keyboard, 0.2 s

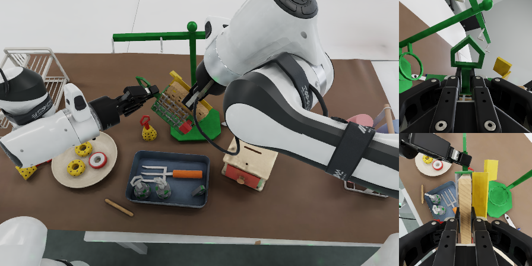R -24 489 394, -42 88 24, 55 3 84, 17. L -125 533 456, 77 16 62, 36 -91 -20, 13. Camera 856, 0 85 52, 100 0 0

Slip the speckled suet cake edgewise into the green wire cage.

R> a2 f5 w1 x1 L> x13
